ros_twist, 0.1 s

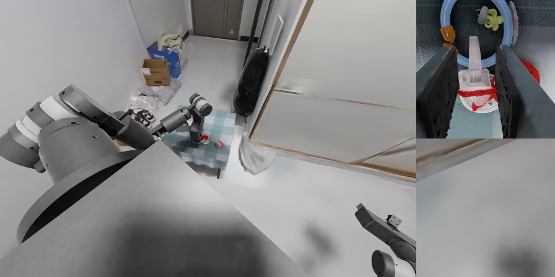R 626 -405 140, 76 -2 -65, -3 -100 1, 86. L 469 441 52, 0 1 -100, 87 50 0, 19. Base. Head 42 56. Camera 129 52 792, 42 38 -83, 67 -74 0

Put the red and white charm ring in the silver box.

right_twist: {linear: {x: 0.000, y: 0.000, z: 0.000}, angular: {x: 0.00, y: 0.00, z: 0.00}}
right_gripper: {position: 0.086}
left_twist: {linear: {x: 0.195, y: 0.220, z: 0.263}, angular: {x: 0.14, y: -0.16, z: -0.66}}
left_gripper: {position: 0.013}
cmd_vel: {linear: {x: 0.000, y: 0.000}, angular: {z: 0.00}}
head: {pan: 0.00, tilt: 0.00}
